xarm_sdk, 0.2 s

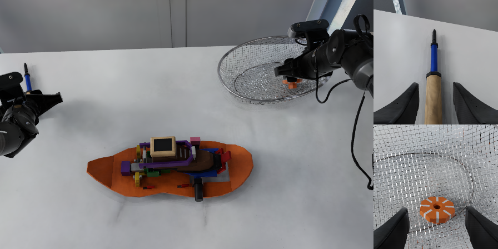R 610 -303 80, 53 4 -85, 14 -99 5, 60. L 577 371 48, 81 32 -49, 35 -94 -2, 38. Camera 83 -6 643, 56 -2 -83, -3 -100 0
right.set_servo_cartesian([610.4, -302.9, 79.5, 176.9, -32.1, 9.6])
right.set_gripper_position(510)
left.set_servo_cartesian([576.6, 371.2, 48.2, -177.8, -60.4, 18.8])
left.set_gripper_position(322)

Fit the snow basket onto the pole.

right.set_servo_cartesian([609.3, -306.8, 54.8, 180.5, -27.3, 3.6])
right.set_gripper_position(517)
left.set_servo_cartesian([581.3, 376.2, 28.3, -178.6, -58.7, 19.5])
